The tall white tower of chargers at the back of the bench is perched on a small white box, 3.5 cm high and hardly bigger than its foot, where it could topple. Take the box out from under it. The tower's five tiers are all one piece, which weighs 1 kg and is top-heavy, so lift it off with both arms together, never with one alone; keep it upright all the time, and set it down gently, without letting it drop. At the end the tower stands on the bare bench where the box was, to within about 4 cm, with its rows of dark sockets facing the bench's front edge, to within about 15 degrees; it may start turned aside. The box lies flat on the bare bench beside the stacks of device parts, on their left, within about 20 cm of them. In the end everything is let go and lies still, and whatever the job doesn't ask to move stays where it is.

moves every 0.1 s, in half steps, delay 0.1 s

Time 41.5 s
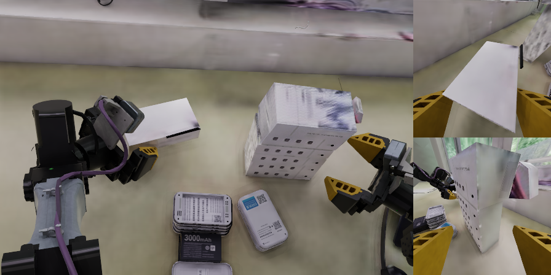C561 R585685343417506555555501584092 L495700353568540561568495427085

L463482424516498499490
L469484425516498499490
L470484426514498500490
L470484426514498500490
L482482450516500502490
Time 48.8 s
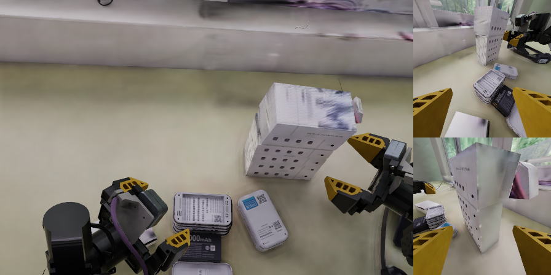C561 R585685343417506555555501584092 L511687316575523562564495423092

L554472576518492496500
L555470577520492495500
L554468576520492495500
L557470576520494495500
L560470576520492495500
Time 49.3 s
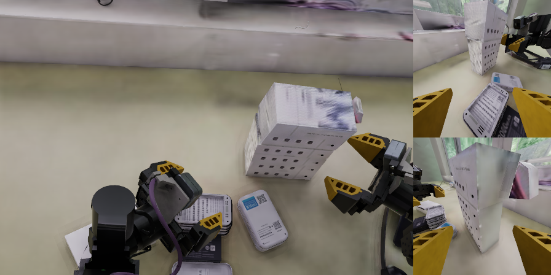C561 R585685343417506555555501584092 L525688324579518558560496420092

L555470574519492493500
L551472567516492493500
L540470562516490493500
L533470557514490495500
L529472550514490495500
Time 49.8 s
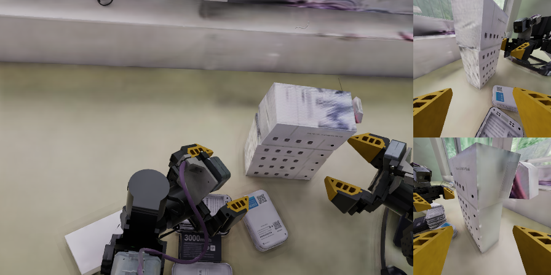C561 R585685343417506555555501584092 L537689332583512555556498417092

L525472546513490496500
L518476541511488497500
L513476540511488497500
L513476540510488496500
L515476538510488496500
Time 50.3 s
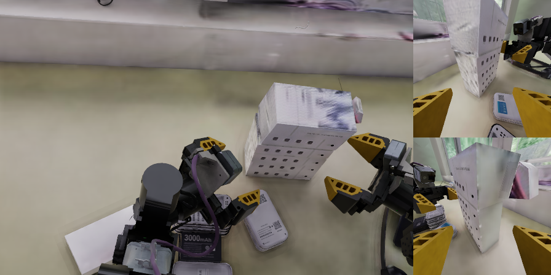C561 R585685343417506555555501584092 L541688335584509554554499416092

L516476537510488496500
L515476536511488497500
L508476534511488497500
L502476531509488497500
L499476531509486497500
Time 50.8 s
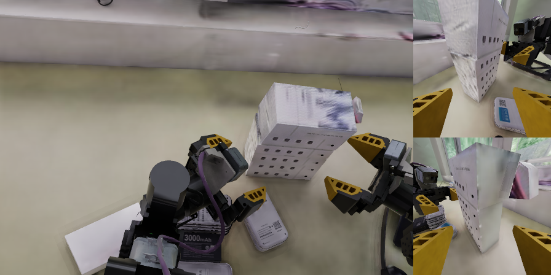C561 R585685343417506555555501584092 L544689337584508553553499415092

L500476528509486497500
L498476530510486499500
L500476528510488499500
L500476528509488497500
L500476528509488497500
L500476528510488499500
L500476528510488499500
L500478528510488499500
L500478528508488500500
L500476528508486500500
L500476528510486499500
L500476528510488499500
L500476528508488500500
L500476528508488500500
L500478528508488500500
L500478528507488499500
L500478528507488499500
L500478528507488499500
L500478528507488499500
L500480528507488499500
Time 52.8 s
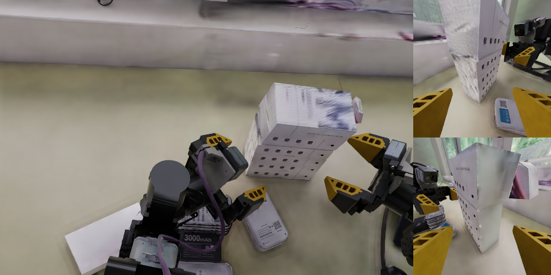C561 R585685343417506555555501584092 L544688337584507554554499416092

L500482523507488499500
L500492514504492499500
L498496510503492500500
L498496510503494500500
L498496510503494500500
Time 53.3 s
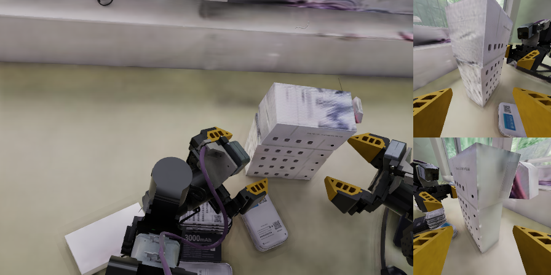C561 R585685343417506555555501584092 L544686339583506556556501417092

L500496508503494500500
L500496508503494500500
R497506508500496500500 L501500518503502500500
R494510517500492500500 L505504528503508500500
R489520535500486500500 L508512545503520500500
R482534551497478500500 L512522550500532500500
R471548542493478501500 L516528540496532501500
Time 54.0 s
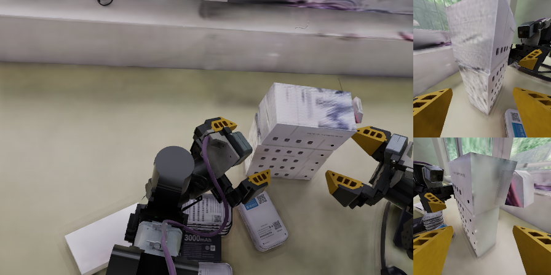C561 R585684346416504553553497585092 L546686345586503552552503414092

R460550525490478501500 L521530524491528503500
R450540509490482501500 L532526505490522504500
R446530505492484500500 L538520499491518503500
R463526502494488500500 L531518495493512504500
R473528504493492501500 L531518492493508504500
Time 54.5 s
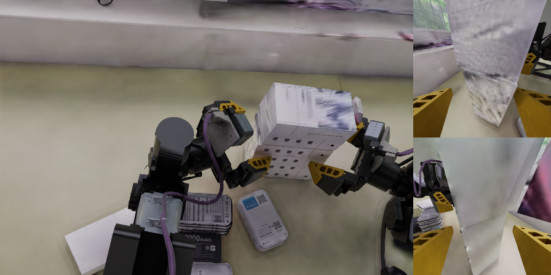C561 R577687351411505545545498590092 L549687351591502540540503409092

R480528505493496501500 L527518493493506504500
R486520505493496501500 L517508497494504503500
R490508507494498500500 L511500500494504503500
R497508508494498500460 L506502500494502503460
R500508508494500500460 L504504499494502503460
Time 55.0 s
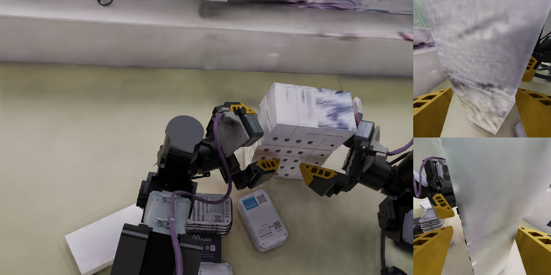C561 R574687351410505543543499590084 L553687350593503537537502407083

R497508503494496500460 L504502499497502503460
R497508503494496500460 L503504503497498503460
R497508503494496500460 L503504503497498503460
R499492504494496500490 L501488501
R500476503494496500490 L499472501
R500476503494496500490 L499472501
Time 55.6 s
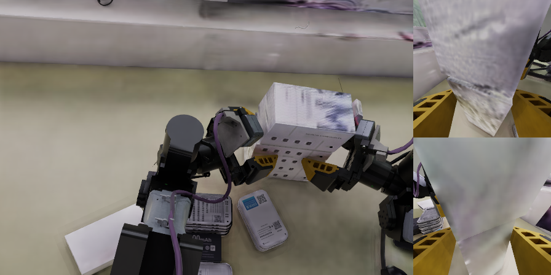C561 R574687351410505543543499590076 L553687350593503536536502407073

R500478503 L500474500
R500478503 L500474500
R500478503 L500472500
R500478503 L500474500
R500478503 L500474500
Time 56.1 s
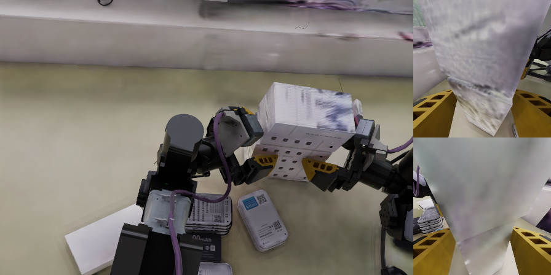C561 R574687351410507543543499590076 L553687350593503536536502407073

R500478503 L500474500
R501478501 L500474500
R500480500 L500474500
R500480500 L500474500
R501480501 L500476500
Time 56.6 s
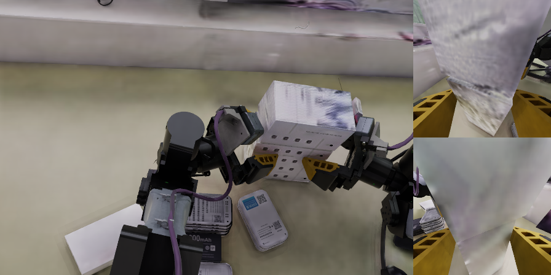C561 R574687351410508542542502591076 L553687350593505536537499407073

R501480501 L500476500
R501480501506500503490 L501476501
R501480501506500503490 L501476501
R501480501506500503490 L501476501506500500490
R501480501506500503490 L500476500506500500490
R501480501506500503490 L501476501506500500490
R501480501506500503490 L501476501506500500490
R501482501506500503490 L501476501506500500490
R501482501506500503490 L501476501507500502490
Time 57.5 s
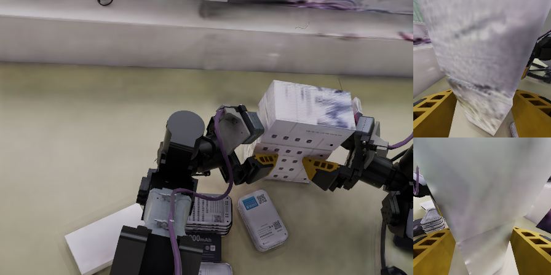C561 R574687351410508542542503591076 L553687350593506536537498407073

R501482501507500502490 L501478501508500500490
R501482501507500502490 L501478501508500500490
R501482501508500500490 L501478501510500499490
R501482501508500500490 L501478501510500499490
R501482501508500500490 L501478501511500500490
R501478501514500500490 L500472500514500500490
R500476500517500500490 L500466500517500500490
R500466500517500500490 L500452500517500500490
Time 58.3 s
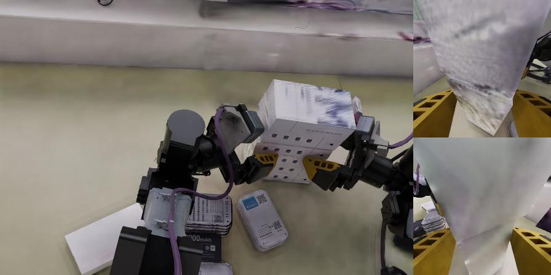C561 R574687351409508542542504591076 L553687350593507536537496407073

R500456500517500500490 L500438500517500500490
R500446500518500499490 L500422500517500500490
R501434501520500498490 L500406500520500500490
R496428510523500498490 L496396510523500498490
R493428518524500496490 L491390517523500498490
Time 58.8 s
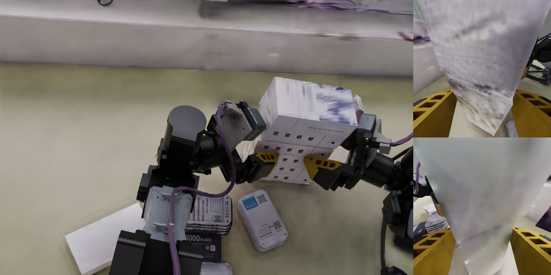C561 R573685351409507541542507591075 L553684350593509537537494407073

R477440545523498495490 L477402542523498498490
R461448566521496496490 L461410560523496498490
R462458556523496495490 L467422549523498498490
R454490561517496495490 L461452554518498496490
R452528566507496496490 L458488560509498497490
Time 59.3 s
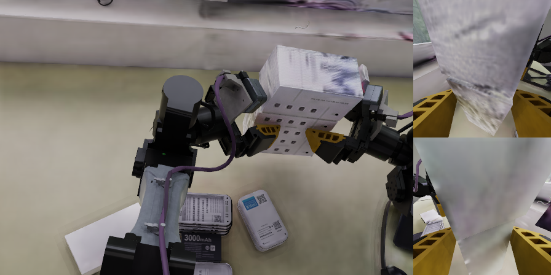C561 R570671358408503540540500592075 L549671357592506538538501408073

R455542566503498494490 L461502560506498497490
R449542571503498494490 L455502563504498499490
R445532573504498496490 L452492566507496499490
R451522570509498494490 L458482563511496497490
R451526570509498494490 L457490561513498499490
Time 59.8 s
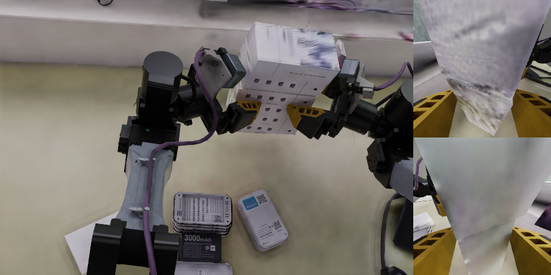C561 R562673370407504537537502593075 L541673369591507541541499409073

R451534570509498494490 L456502564510498499490
R459550559509498494490 L465528553510498499490
R467566540506500494490 L473552535508498500490
R478574521503500494490 L483568517507500499490
R486568514507502496490 L491568511511500500490
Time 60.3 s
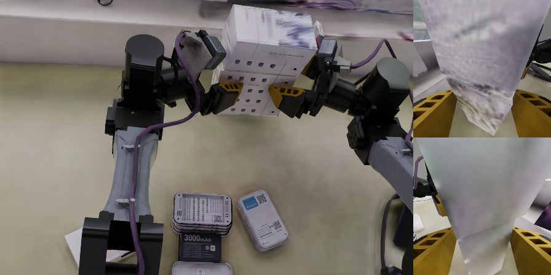C561 R556677380406504534535503594075 L535677378590507543543498410073

R488542511513502496490 L494540508517502500490
R488530511518502496490 L496528507521502499490
R488526511521502496490 L494526506525502500490
R488532511521502496490 L494532506525502500490
R490538510520502498490 L494538506523500500490
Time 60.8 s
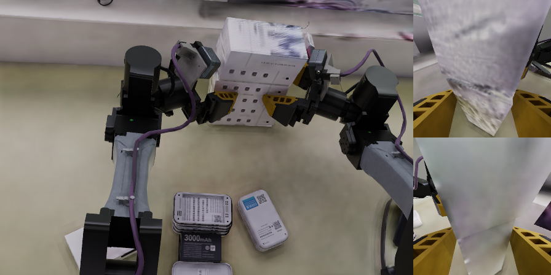C561 R555686381406506534535506594075 L535685378590508543543494410073

R489536508518502496490 L494536506523500500490
R489536508518502496490 L493534504521500502490
R489542508516502496490 L494540503518500502490
R489546508514502497490 L494546503518500502490
R490550507513502496490 L494548503516500502490
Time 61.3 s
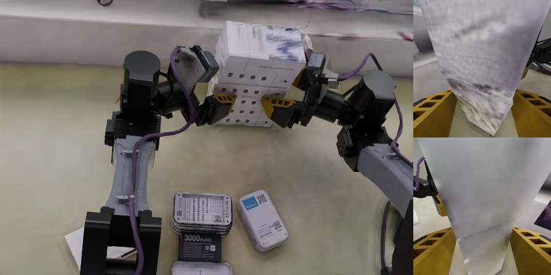C561 R555687381406505534535503594075 L535687378590506543543497410073

R490554507510502496490 L494552503513500502490
R490556507507502496490 L494554503510500502490
R489556505506502497490 L494554503510500502490
R490556507504502496490 L493554501508500503490
R489556505 L493552501507500502490
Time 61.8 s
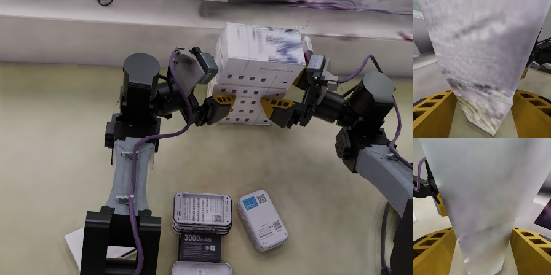C561 R555687381406504535535499594075 L535687379590504543543500410073

R489556505 L493552501507500502490
R489556505 L496552501507500502490
R489554505 L496552501506500503490
R489556505 L496552501506500503490
R490554504 L494552500506500503490
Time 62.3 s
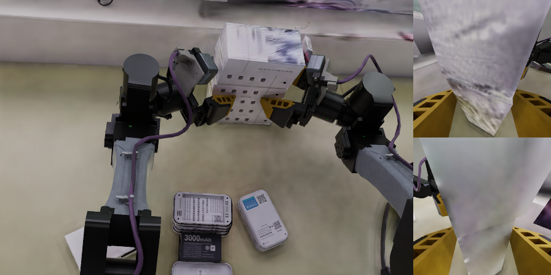C561 R555687381406503534534498594075 L534687379590504543543501410073

R490554504 L493552501
R491554503 L493552501
R491554503 L494552500
R491554503 L494552500
R491554503 L494552500
R491554503 L494552500
R491552503 L494552500
R493552501 L494552500
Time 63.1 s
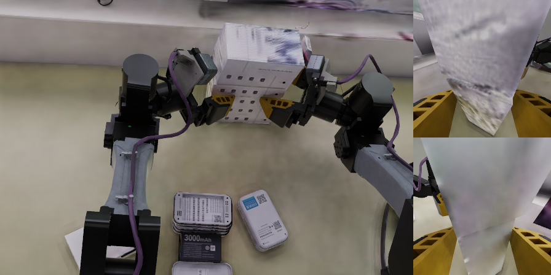C561 R555687381406503534534497594074 L534687379590504543543502410073

R493552501496504496490 L497550500
R493552501496504496490 L497550500
R493552501496504496490 L497550500
R494552503493504496490 L497550500
R494554503493504496490 L499550501
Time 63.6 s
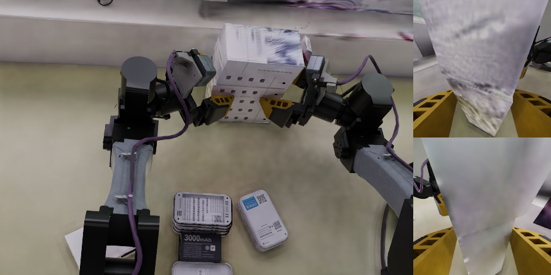C561 R555687381406502533533495594074 L534687379590501543542504410073

R493554501493504496490 L499550501
R493552501493504496490 L497550500496498504490
R493554501493504496490 L497550500496498504490
R493554501493504496490 L497550500496498504490
R499554499493502496490 L497530500492500500490
R503554497492500497490 L496512501486500497490
R503554497492500497519 L497512500486500497521
R503554497492500497519 L500514500486500497521
R503554497492500497517 L500514500486500497519
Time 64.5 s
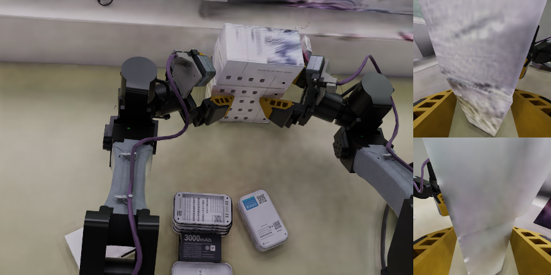C561 R555687381406502533533495594083 L534688379590501543542504410083

R503550497493500496500 L500508500487500496500
R503540497493500496500 L500500500489500497500
R503530497 L499496501489500497500
R511528495494502497500 L490494496489500497500
R521526490494502497500 L480494491489498497500
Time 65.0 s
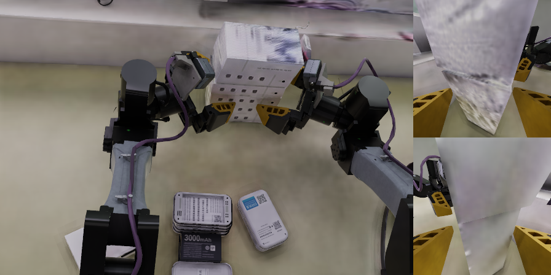C561 R555690381406503533533496594092 L534690379590502543542503410092

R544526482494504497500 L461492480489498497500
R567522474494506497500 L438480471492494497500
R574500462496512496500 L436438462497488497500
R580462456499516496500 L441388457507482499500
R557442467507512496500 L469364474517486497500
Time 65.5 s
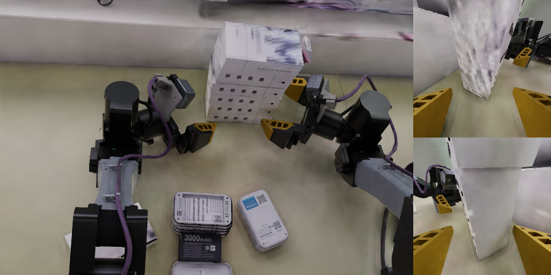C561 R561699377407507536536505593092 L526703372588509546547490412092

R539420462511518495500 L488352470520476500500
R529420450507526493500 L498366458513466502500
R532410427503526494500 L500370431504468501500
R537382423507522496500 L503348425508472500500
R532402450511516497500 L499360456513480499500
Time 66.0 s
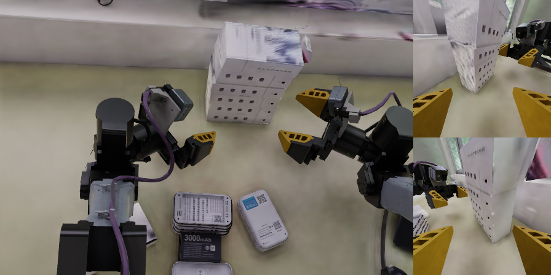C561 R566688365411509544545507589092 L523689360581511557558493419092

R530418460510512496500 L495378466514486497500
R532444464504510499500 L495402469510490496500
R533454451497510500500 L495418455504492496500
R533444448499508499500 L495406449504494496500
R532432450500508500500 L497392453510494496500
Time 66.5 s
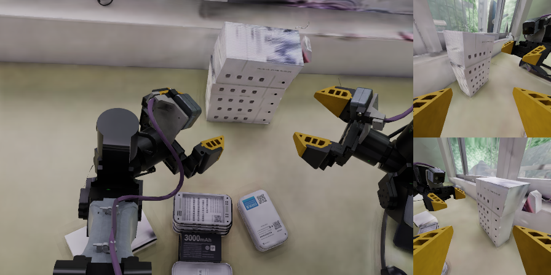C561 R567672356412506547547501588092 L523677352579509561562498421092

R529430452500506500500 L498394455511494497500
R525460465494506500500 L496420467506496497500
R522490476489504500500 L498446480
R520514483484504501500 L497462489
R520520486484504501500 L497468489497496497500
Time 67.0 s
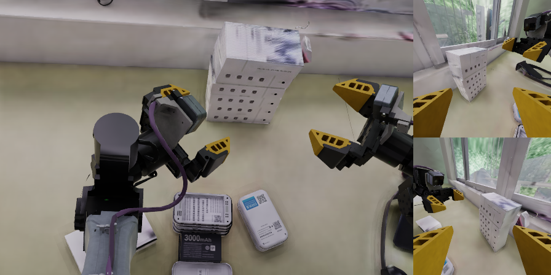C561 R569660352413503549549495587092 L523666347578506562562503421092

R520518486486504500500 L497468489497494497500
R520518486486504500500 L497466489496494496500
R520518486486504500500 L497466489496496496500
R520516486489504500500 L496464490497496494500
R519516488489504500500 L499462490497496494500
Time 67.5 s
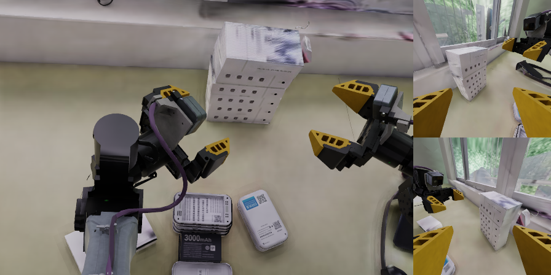C561 R569660352413504549549496587092 L523667347578506562562503421092

R519514488489504500500 L497462491499496496500
R519514488489504500500 L497464491499496496500
R517514486489504500500 L497462491499496496500
R519514488489504500500 L499464490499496496500
R520514486489504500500 L497462491497496494500
R519514488489504500500 L499464490497496494500
R519514488489504500500 L497464491499496496500
R517514486489504500500 L497462491499496496500
R520514486489504500500 L497464491499496496500
R519514488489504500500 L497462491497496494500
R519514488489504500500 L497464491497496494500
R517514486489504500500 L497464491499496496500
R517514486489504500500 L497464491499494496500
R520514486489504500500 L497464491499496496500
R519514488489504500500 L497464491497496494500
R517514486489504500500 L499462490499496496500
R519514488489504500500 L497462491499496496500
R519514488489504500500 L499464490497496494500
R519514488489504500500 L497464491497496494500
R519514488489504500500 L497462491499496496500
R517514486489504500500 L497462491499496496500
R516510488492504500500 L497464491497496494500
R510502490 L497462491499496496500
R506496492 L497462491499496496500
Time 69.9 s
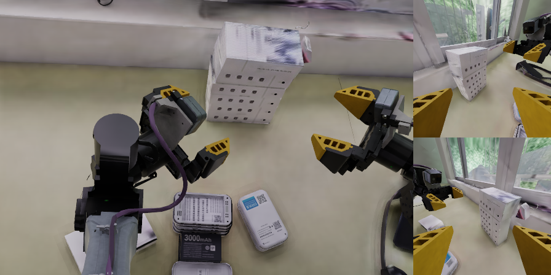C561 R571663351414506550550500587092 L523667347578506562562503421092

R504494493 L497464491499496496500
R504494493 L497464491497496494500
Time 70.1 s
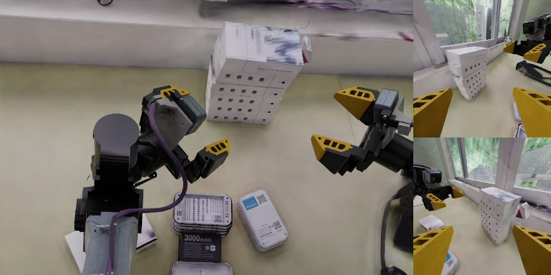C561 R571663351414506550550501587092 L523667347578506562562503421092

done
